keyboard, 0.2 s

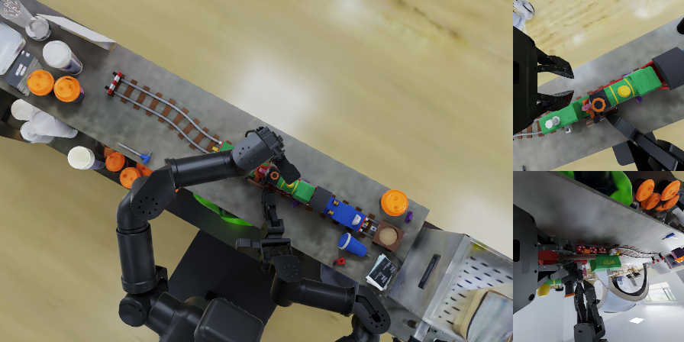R 33 1364 33, -13 43 89, 22 -87 45, 15. L 43 1316 172, 5 100 7, -80 8 -59, 32. Camera 1438, 0 100 8, 100 0 0

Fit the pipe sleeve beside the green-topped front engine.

R> a1 z14 L> x1
